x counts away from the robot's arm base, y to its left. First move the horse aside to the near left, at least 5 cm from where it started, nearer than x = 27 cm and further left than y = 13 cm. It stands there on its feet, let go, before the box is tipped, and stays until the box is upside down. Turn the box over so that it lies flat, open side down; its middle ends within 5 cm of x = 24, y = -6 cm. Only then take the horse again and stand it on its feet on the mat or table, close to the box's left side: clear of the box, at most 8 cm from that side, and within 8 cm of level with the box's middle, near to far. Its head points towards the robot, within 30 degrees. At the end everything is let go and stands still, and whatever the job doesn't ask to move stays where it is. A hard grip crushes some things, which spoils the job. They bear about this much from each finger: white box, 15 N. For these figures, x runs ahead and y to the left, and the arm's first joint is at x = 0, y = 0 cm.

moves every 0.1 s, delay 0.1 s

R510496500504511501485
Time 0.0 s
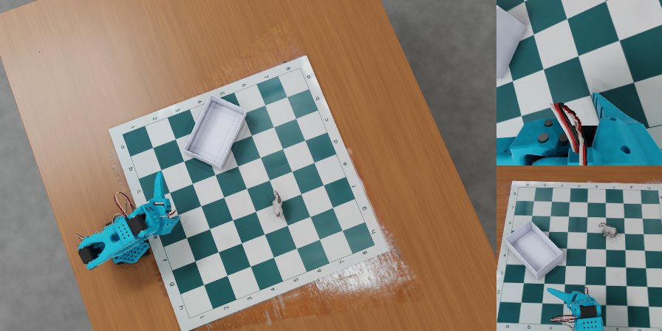C581 R455871279541588523507522403114

R521489500509522500485
R532485498513532501466
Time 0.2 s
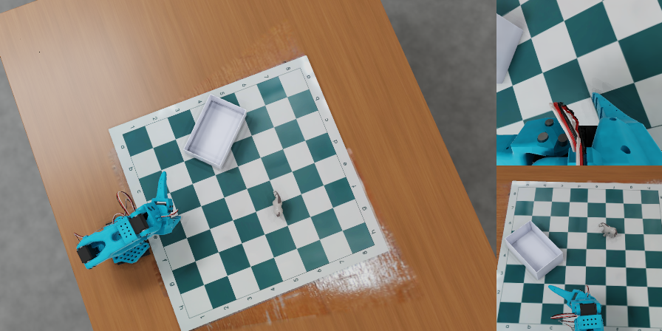C581 R457870279541589522498525403106

R541483498516538501474
R545483498519539501463
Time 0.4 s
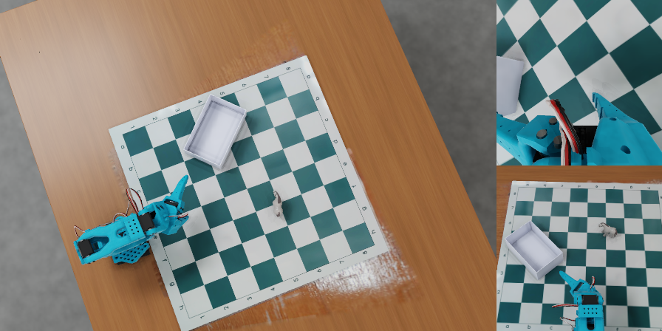C581 R466867279545587519467536413081

R547484499520539501476
R550486498521539500471
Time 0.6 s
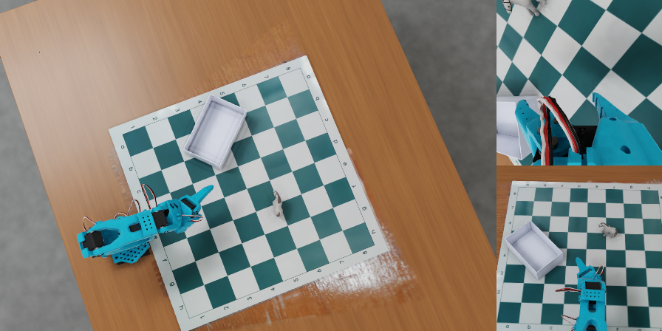C581 R475864279548586517443545431060

R551487497522538499482
R547490497521535499484
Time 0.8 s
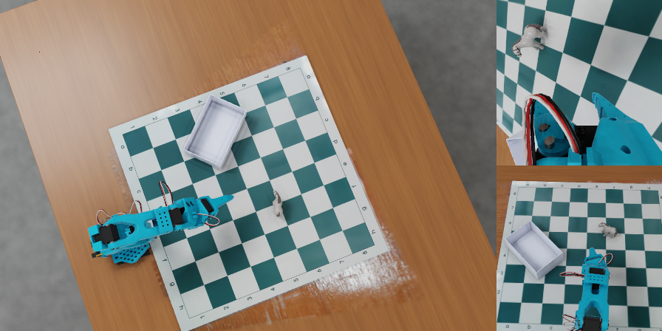C581 R483863279551584516430552450050

R544492498520531498492
R536494498516524498494
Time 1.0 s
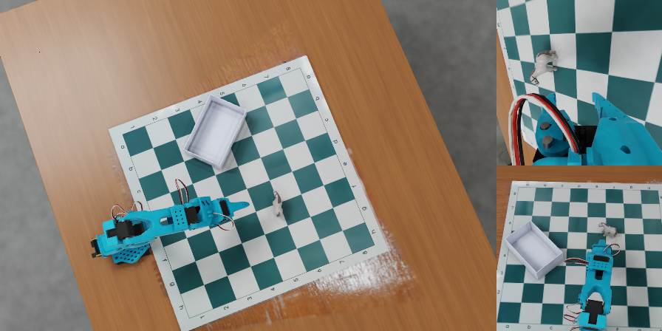C581 R491862278554583515421556477041

R529495497513519498500
R517495497507511498500
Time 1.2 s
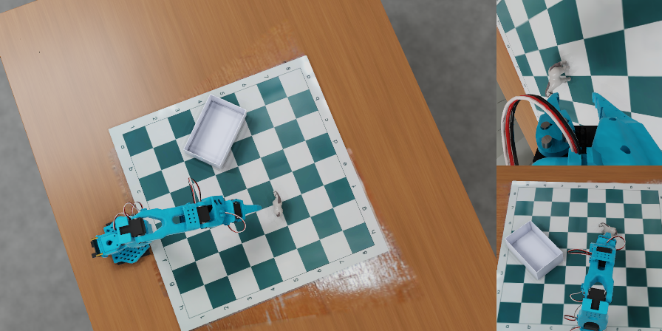C581 R499862278557581514418557499038

R507496498503504498500
R503496498
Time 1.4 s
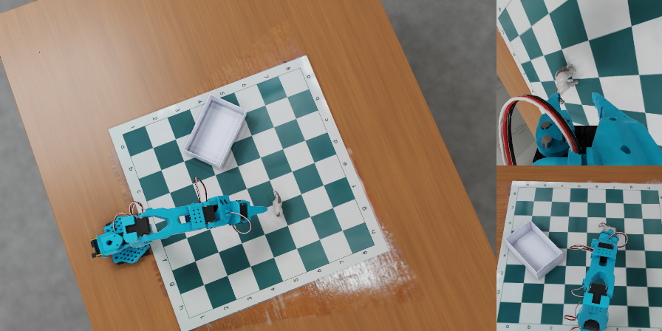C581 R500861278558580514419558502037

R503497498
R503497498
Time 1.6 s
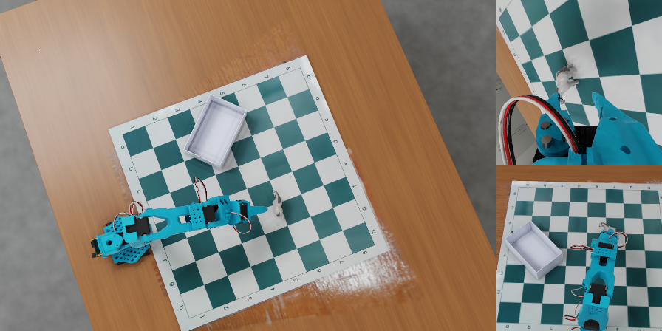C581 R500861278558581514419558502037

R503497498
R502498499
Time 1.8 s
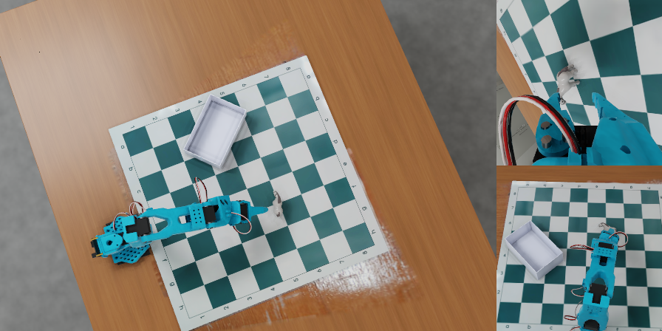C581 R501861278558580514419558503037

R501498499
hold
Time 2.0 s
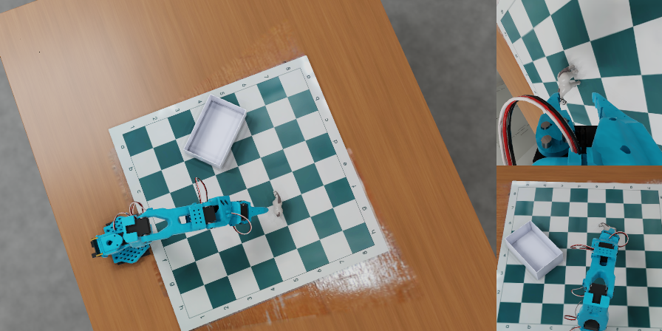C581 R501861278558580514419558503037

hold
R510500502499499504500
R520501503497499509500
R520506504497499511500
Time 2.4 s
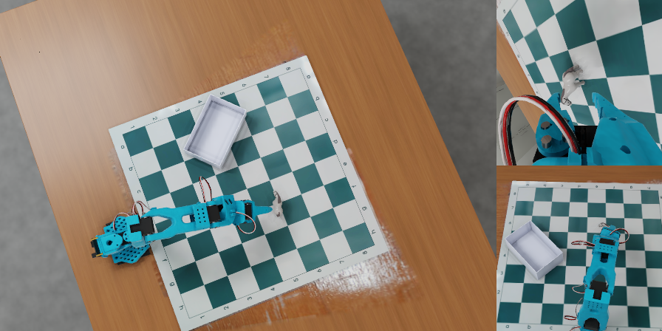C581 R504861278556582513417556503037

R517509504498499509500
R513516503498499507500
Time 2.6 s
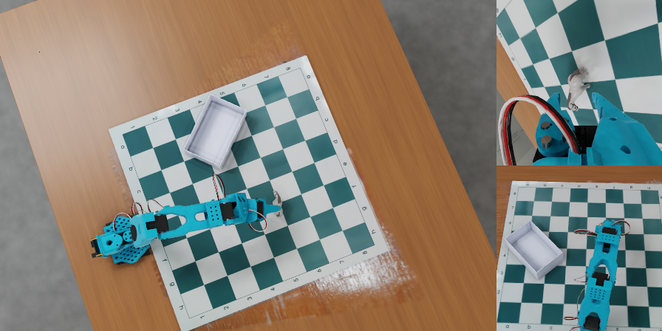C581 R508862279550586512413550502037

R512522503499500505500
R508521502499500504500
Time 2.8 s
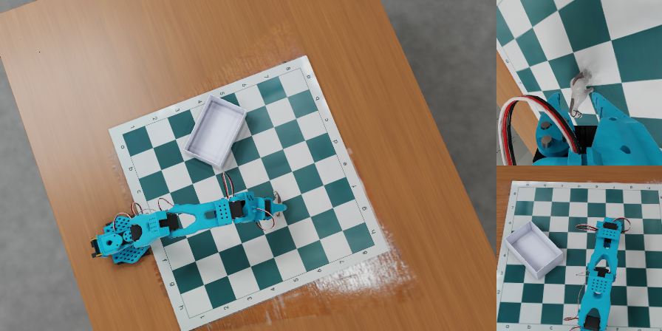C581 R512867280546588511411546502037

R506516502
R505507501499499501495
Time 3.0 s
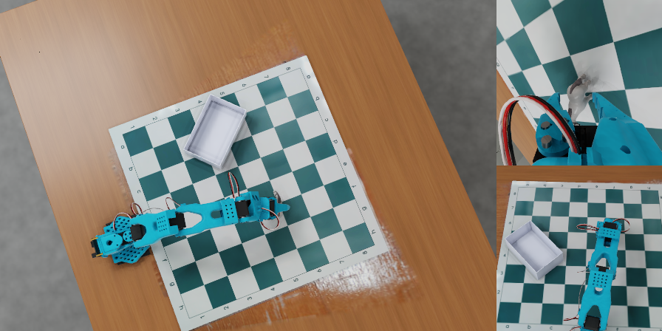C581 R513870280545589511411545502037

R504502500499500502495
R504499500500500501489
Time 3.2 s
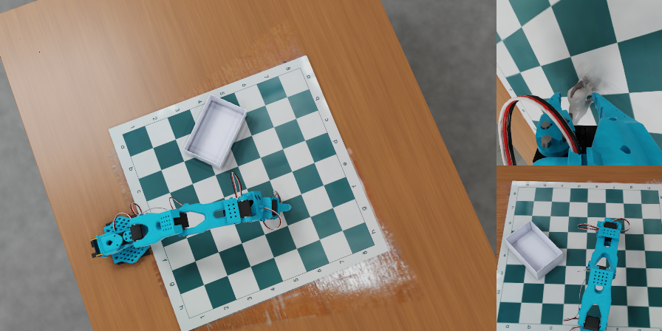C581 R514870280544589511410544502035

R502500500500500501489
R500501500500500501489
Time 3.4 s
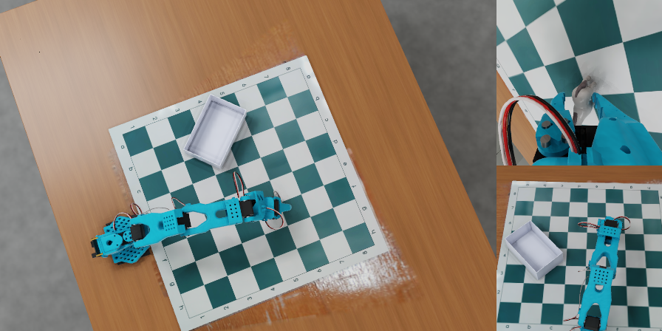C581 R515870280544589511410544502029

R499501500499499500489
R498501500499499501489
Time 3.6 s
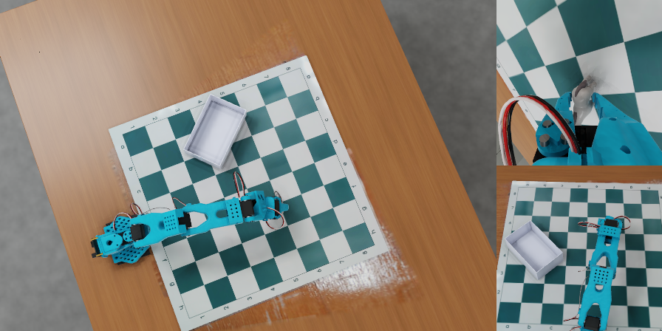C581 R515870280544589511410544502021

R498501500500500501489
R499501500500500500495
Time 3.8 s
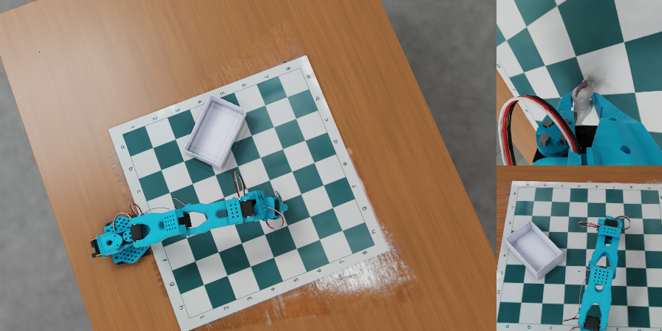C581 R515870280544589511410545502021

R499501499500500500495
R499501500500499501495
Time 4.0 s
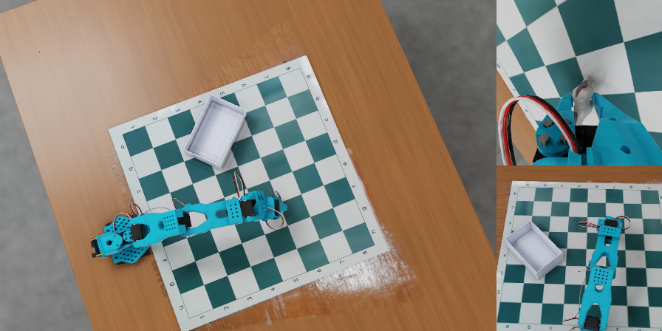C581 R515870280544589511410544502020

R499501500500500501505
hold
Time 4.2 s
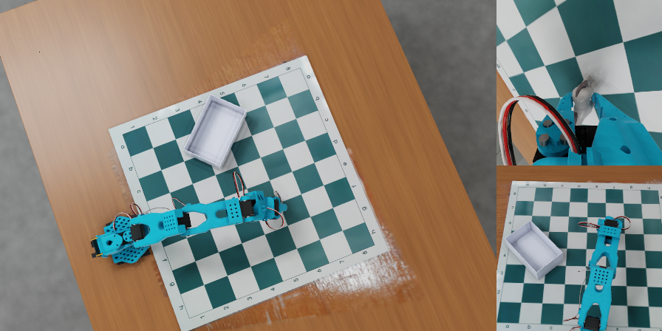C581 R515870280544589511410544502020

R494491501500499500500
R490480502
R479470511500495499500
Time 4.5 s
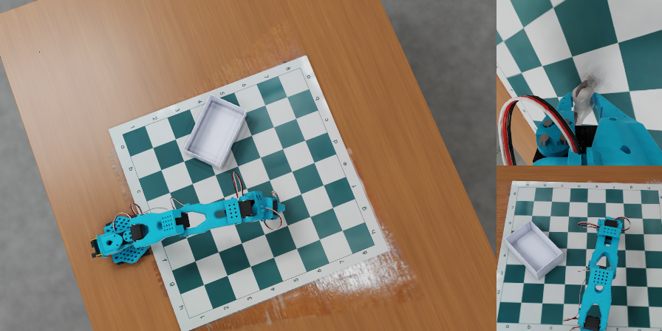C581 R513868280543590511410543502020

R469464519500492499500
R458469528500487500500
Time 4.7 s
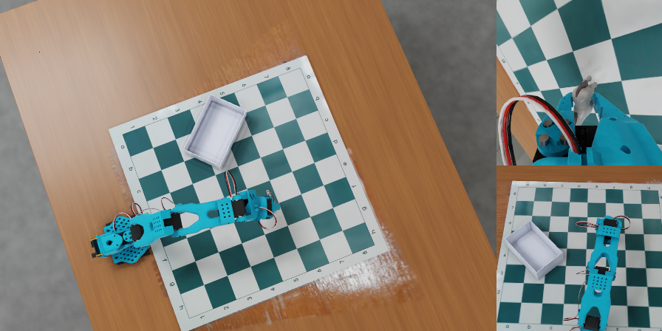C581 R509862281543589512410544499020

R453474531500485500500
R448483532500483500500
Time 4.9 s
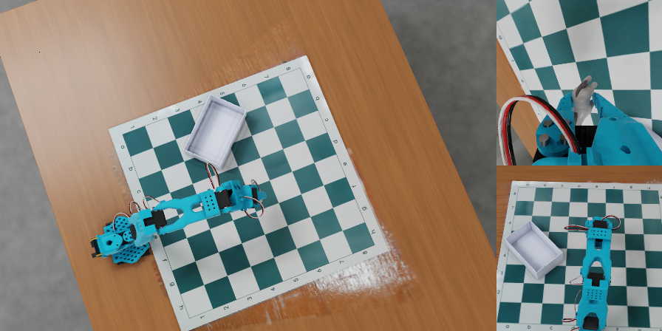C581 R497855289541590517411543487020

R447488532501481500500
R445495532500478500500
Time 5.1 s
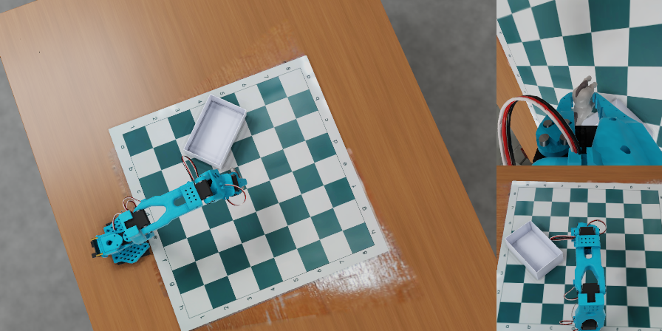C581 R489853294539590521412543478020

R445497532501476499500
R445500531500474500500
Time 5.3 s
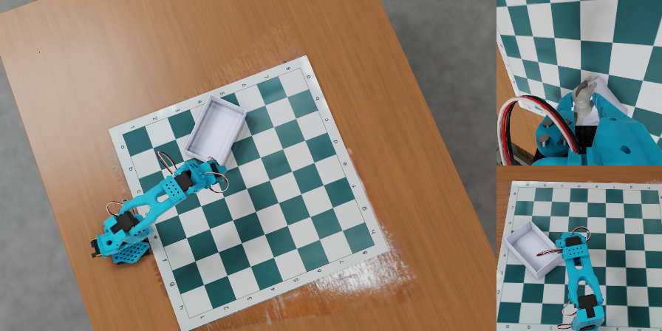C581 R478852300535590527417543464020

R445500531501473499500
R445503530501472499500
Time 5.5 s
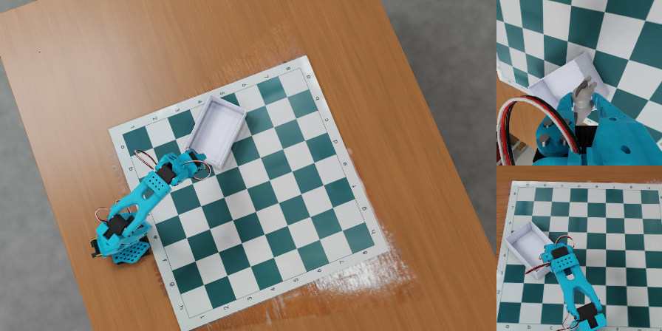C581 R466852307529590533425543449020

R445505529501472500500
R452508527501475500500
